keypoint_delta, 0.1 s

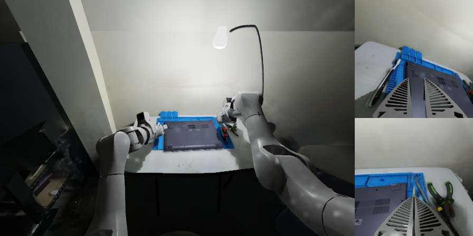R 278 564 737, 3 76 65, 100 -1 -3, 0. L -82 525 628, 25 53 81, 90 -43 0, 33. Base. Camera 624, 0 59 81, 100 0 0

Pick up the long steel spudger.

R496500489496498502496498503 L500503503504498500495502500 B500500500
